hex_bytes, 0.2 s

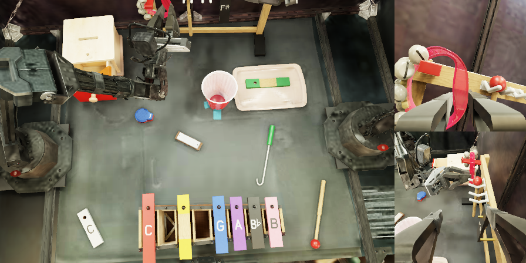R 108 554 510, -94 35 -6, -7 -1 100, 60. L -88 649 526, 14 -31 94, 94 -26 -22, 18. Camera 854, -1 96 28, 100 1 0

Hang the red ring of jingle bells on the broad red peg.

80080080080080080000A7FB7FF7FF80080080047D
